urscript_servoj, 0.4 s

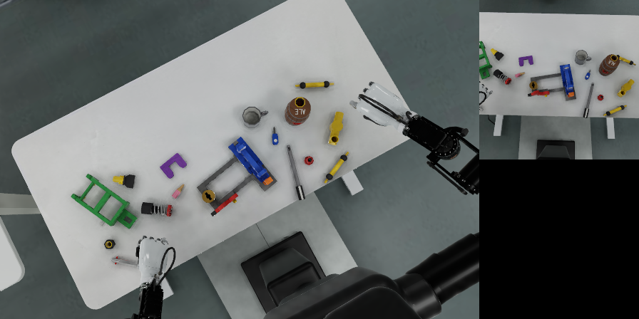R joints 36 -82 51 105 -103 18 6, 408 -352 254, 4 37 -93, 93 32 17, 26, tips -67 133 179, -67 175 195, -65 125 143, -84 131 131, -103 137 120. L joints -26 72 -27 -104 131 2 3, 343 329 67, 1 0 -100, 77 -64 1, 24, tips 39 115 195, 42 172 209, 45 124 155, 66 127 146, 87 134 139. Camera 343 54 1395, 9 -5 -99, -48 -88 0
servoj([0.6327, -1.4348, 0.8834, 1.8247, -1.7975, 0.3189, 0.1081]) # right
rq_move(181) # right
set_thumb([-0.067, 0.133, 0.179]) # right
set_index([-0.067, 0.175, 0.195]) # right
set_middle([-0.065, 0.125, 0.143]) # right
set_ring([-0.084, 0.131, 0.131]) # right
set_little([-0.103, 0.137, 0.120]) # right
servoj([-0.4594, 1.2640, -0.4673, -1.8183, 2.2840, 0.0385, 0.0464]) # left
rq_move(191) # left
set_thumb([0.039, 0.115, 0.195]) # left
set_index([0.042, 0.172, 0.209]) # left
set_middle([0.045, 0.124, 0.155]) # left
set_ring([0.066, 0.127, 0.146]) # left
set_little([0.087, 0.134, 0.139]) # left

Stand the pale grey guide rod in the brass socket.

rq_move(172) # right
set_thumb([-0.067, 0.134, 0.179]) # right
set_index([-0.067, 0.174, 0.195]) # right
servoj([-0.4115, 1.2691, -0.4461, -1.5895, 2.2866, 0.2430, -0.0944]) # left
rq_move(173) # left
